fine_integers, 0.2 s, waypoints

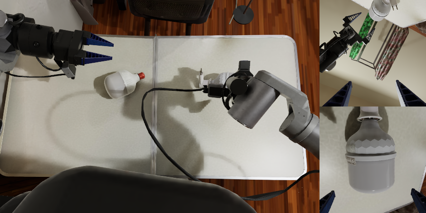R 416 -272 147, 38 -9 -92, 92 13 37, 102. L 424 157 278, 6 -96 -28, 87 19 -46, 61. Camera 168 -27 858, 19 3 -98, 13 -99 0
41616,-27177,14663,18484,20669,2675,10235,42449,15728,27778,10136,18396,-13323,6092

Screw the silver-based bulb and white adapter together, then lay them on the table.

41165,-26812,17101,18471,20655,2787,10340,42445,15740,27776,10019,18502,-13393,6216
